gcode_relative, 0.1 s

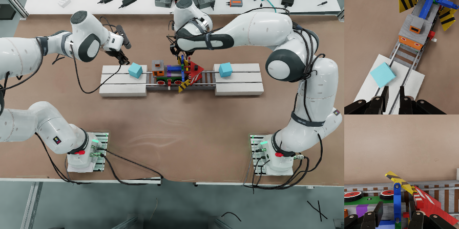R 477 -17 187, -2 0 -100, -3 -100 0, 46. L 398 280 264, 14 -28 -95, -90 -43 0, 21. Camera -248 14 1157, 36 2 -93, 1 -100 -2

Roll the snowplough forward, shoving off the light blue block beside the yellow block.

T1 G91 G1 X-1.6 Y3.4 Z10.7 A0.0 B-0.3 C0.0 S45.9
T2 G91 G1 X0.0 Y0.0 Z0.0 A0.0 B0.0 C0.0 S20.7
